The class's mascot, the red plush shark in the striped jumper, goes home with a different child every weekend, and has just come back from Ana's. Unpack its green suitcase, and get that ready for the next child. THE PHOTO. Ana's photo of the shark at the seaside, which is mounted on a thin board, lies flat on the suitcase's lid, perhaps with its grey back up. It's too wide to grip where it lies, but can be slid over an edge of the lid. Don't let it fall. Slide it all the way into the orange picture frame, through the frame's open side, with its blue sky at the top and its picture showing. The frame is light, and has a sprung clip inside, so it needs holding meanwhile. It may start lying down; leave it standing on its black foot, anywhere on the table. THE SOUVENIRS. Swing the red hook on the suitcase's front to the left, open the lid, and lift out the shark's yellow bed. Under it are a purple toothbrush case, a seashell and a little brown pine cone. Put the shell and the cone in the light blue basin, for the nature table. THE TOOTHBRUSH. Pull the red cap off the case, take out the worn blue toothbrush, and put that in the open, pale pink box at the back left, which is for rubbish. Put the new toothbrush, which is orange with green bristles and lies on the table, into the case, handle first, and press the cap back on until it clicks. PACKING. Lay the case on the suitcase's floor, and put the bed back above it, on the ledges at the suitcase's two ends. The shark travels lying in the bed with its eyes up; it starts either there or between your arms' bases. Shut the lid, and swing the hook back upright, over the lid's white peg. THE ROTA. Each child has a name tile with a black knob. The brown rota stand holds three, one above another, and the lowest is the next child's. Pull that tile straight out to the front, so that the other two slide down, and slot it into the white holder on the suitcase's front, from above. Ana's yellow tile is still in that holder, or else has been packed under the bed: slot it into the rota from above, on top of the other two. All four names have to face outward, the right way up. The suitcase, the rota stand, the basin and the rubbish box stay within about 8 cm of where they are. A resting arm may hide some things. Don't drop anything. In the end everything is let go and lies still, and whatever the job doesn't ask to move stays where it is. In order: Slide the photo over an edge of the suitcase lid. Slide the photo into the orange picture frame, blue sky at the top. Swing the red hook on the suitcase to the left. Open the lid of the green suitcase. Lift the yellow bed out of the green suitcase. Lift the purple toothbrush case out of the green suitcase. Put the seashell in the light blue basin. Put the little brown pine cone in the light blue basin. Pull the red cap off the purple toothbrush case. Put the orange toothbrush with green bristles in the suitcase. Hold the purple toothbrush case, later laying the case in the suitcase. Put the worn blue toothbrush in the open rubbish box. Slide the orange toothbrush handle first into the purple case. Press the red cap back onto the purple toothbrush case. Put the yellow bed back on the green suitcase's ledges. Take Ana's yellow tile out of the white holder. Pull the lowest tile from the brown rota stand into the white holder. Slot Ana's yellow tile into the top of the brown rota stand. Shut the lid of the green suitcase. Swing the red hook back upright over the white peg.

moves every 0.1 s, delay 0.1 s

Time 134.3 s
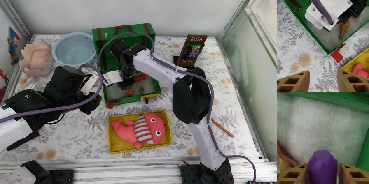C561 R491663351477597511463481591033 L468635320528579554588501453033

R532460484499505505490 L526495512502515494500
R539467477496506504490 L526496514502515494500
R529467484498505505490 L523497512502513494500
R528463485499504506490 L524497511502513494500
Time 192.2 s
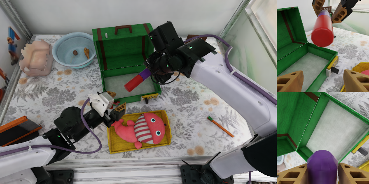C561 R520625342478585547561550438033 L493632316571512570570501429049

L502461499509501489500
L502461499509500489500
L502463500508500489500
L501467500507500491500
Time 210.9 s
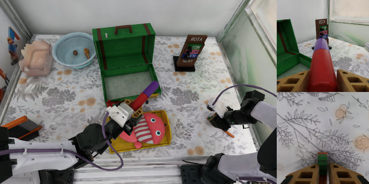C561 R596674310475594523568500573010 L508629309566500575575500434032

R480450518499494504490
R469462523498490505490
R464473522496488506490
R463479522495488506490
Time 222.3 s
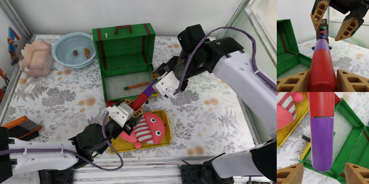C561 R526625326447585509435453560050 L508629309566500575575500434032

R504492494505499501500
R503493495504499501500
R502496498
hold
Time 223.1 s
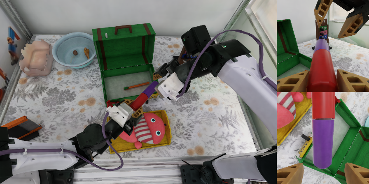C561 R527623325446584512435450557050 L508629309566500575575500434032

hold
R495508504500502499500
R491515507
R489519508500503498500
R489519509500504498500
R490518510500505497500
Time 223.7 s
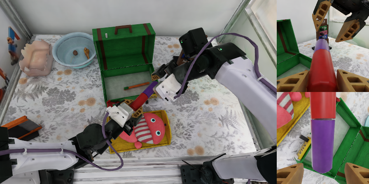C561 R526625326445583513435449557050 L508629309566500575575500434032

R494517511499505496500
R494516508499503497500
R494516504498502497500
R494517501498500497500
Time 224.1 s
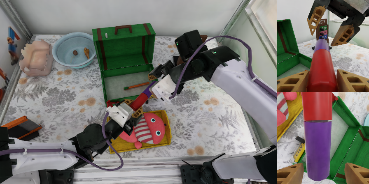C561 R524628327445582514437448557050 L508629309566500575575500434032

R493516500498500498500
R493515500
R494513500
R496509501
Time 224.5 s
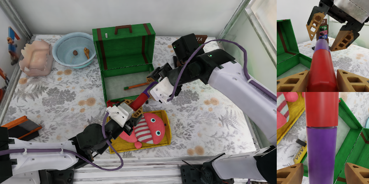C561 R522630326445582513436448556050 L508629309566500575575500434032

R497508502
R498507502
R498508502498501498500
R498508502498501498500
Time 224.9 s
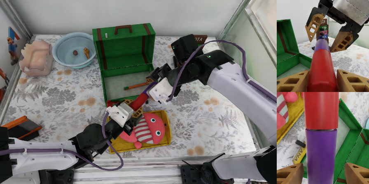C561 R522630326445582514436448556050 L508629309566500575575500434032

R499508502498501498500
R499507502
R500504501
R501502501
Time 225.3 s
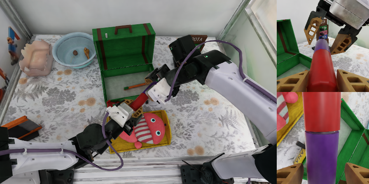C561 R521632326446583512436449558050 L508629309566500575575500434032

hold
hold
hold
R500500500500499500460
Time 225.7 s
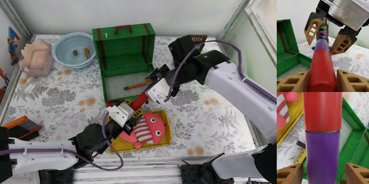C561 R521632326446583513436450558050 L508629309566500575575500434032

R500500500500499500460
R500500500500499500468
R500500500500500500468
R500500500500499500468
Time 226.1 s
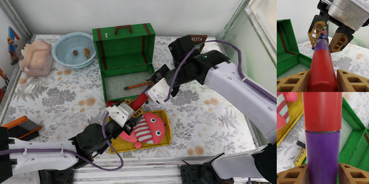C561 R521632326446583513436450558033 L508629309566500575575500434032

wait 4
R501499501500500500490
R503499502
R507499505500503500490
R512498508500504500490
R520498513500508500490
R529498519501511499490
R534498521501513499490
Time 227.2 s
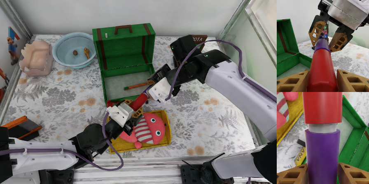C561 R524633328446583514438450560033 L508629309566500575575500434032

R530497517501511499490
R524497513501509500490 L500502500
R516497508501506500490 L500503500
R513497506500505500490 L500503500
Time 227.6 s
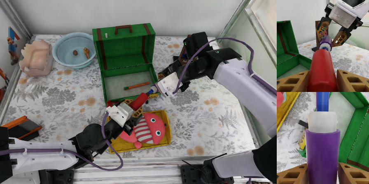C561 R533633334449584520445450567033 L508628309566499575575500434032

R512497505501504500490 L499502500
R513496506501505500490 L500502500
R512496505501504500490 L500503500
R511496505501504500490 L500502500
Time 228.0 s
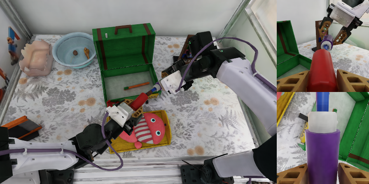C561 R536633336450584522447451569033 L508628309566499575575500434032

R510496504501504500490 L500502500
R511496505500504500490 L500502500
R509496504500504500490 L500502500
R507496503
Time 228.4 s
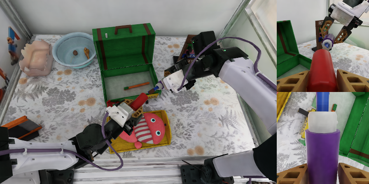C561 R539634337451584523449451571033 L508629309566499575575500434032

R504494501
R503494501
R503494501
R503494501
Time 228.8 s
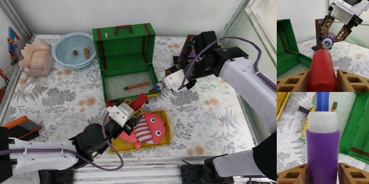C561 R540634338451584524450451571033 L508629309566500575575500434032

R502494501
R501494500
R501494500
R501494500
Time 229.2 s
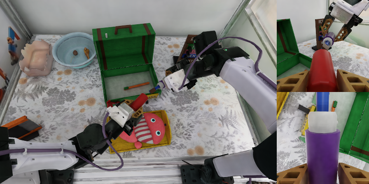C561 R540634338452584524450451572033 L508629309566500575575500434032

R500495500
R500497500
R500498499
R500498499
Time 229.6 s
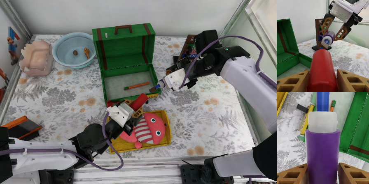C561 R540633339452584525451450572033 L508629309566500575575500434032

R500498499
R500498499
R500498499
R500498499
R500498499
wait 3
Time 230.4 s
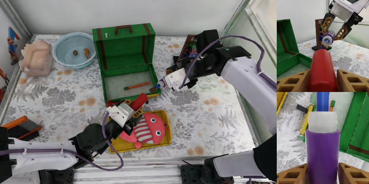C561 R540632338451584525451450572033 L508629309566500575575500434032

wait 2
R498501503497507500490
R497502506494515500490
R496503507492522500490
R494503507490525500490
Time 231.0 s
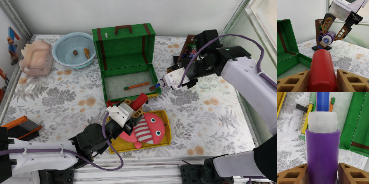C561 R541633339454585526457453577033 L508629309566500575575500434032

R493505505489527500490
R495508504488528500490
R496512502487528500490
R496515501486528499490
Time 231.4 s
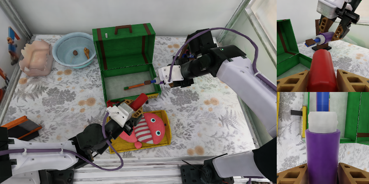C561 R539633338461588528478461590033 L508629309566500575575500434032

R495516502486529499490
R495517503486529499490
R495519504486530499490
R495519504487530499490
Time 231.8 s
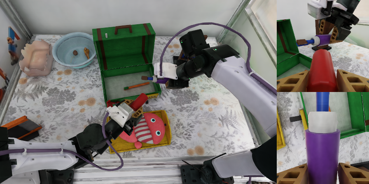C561 R538634337468591527503472596033 L508629309566500575575500434032

R494519503488530499490
R494520502488530499490
R494520502489530499490
R493520502489530499490
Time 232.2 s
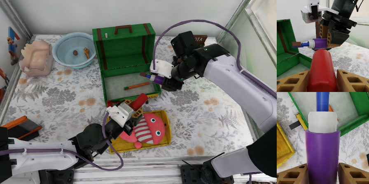C561 R536638337476594525531483594033 L508629309566500575575500434032

R493521501489530498504
R492521501489530498500
R492522500490530498500
R492522499490530498500
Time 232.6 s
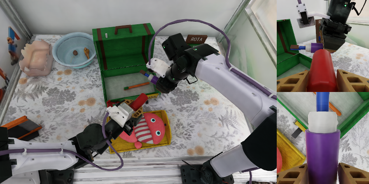C561 R533641335482596521556492583033 L508629309566500575575500434032

R491522498490530498500
R490522497490530498500
R488523496491530497500
R487525494491530497500
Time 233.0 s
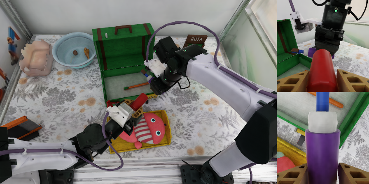C561 R530645334486598517577499564033 L508629309566500575575500434032

R485525493492529497500
R485524493493527496500
R488522494494523496500
R490520496495518496500
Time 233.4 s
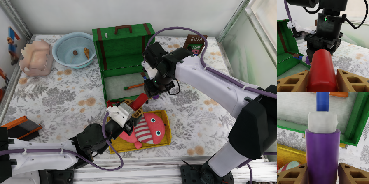C561 R525649330490599513591503542033 L508629309566500575575500434032

R493520497496513495500
R495519498497509495500
R495519498497507495500
R495519498497506495500
